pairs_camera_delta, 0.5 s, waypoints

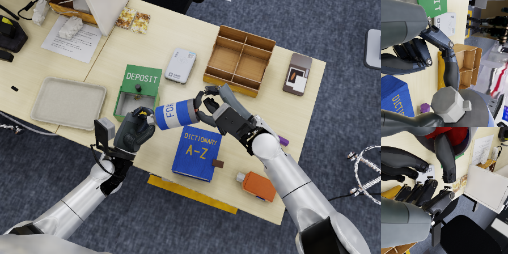R 15 -41 659, -95 21 24, -22 -97 -4, 8, tips 21 91 49, 6 132 126, -22 86 78, -43 102 81, -63 119 75. L -100 -16 690, 91 -23 -34, 8 92 -39, 26, tips 21 -59 62, 14 -134 136, -18 -102 59, -38 -117 64, -56 -130 67. Camera 851, 0 -30 -96

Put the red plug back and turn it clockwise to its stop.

R: position x=+2 y=-1 z=+0 rotation rx=+0.0 ry=+0.0 rz=+0.1 grip=-8 thumb thumb_x=+1 thumb_y=+0 thumb_z=+0 index index_x=+0 index_y=-2 index_z=-1 | L: position x=+0 y=+0 z=+0 grip=-26 thumb thumb_x=+0 thumb_y=+0 thumb_z=+0 index index_x=+0 index_y=+0 index_z=+0
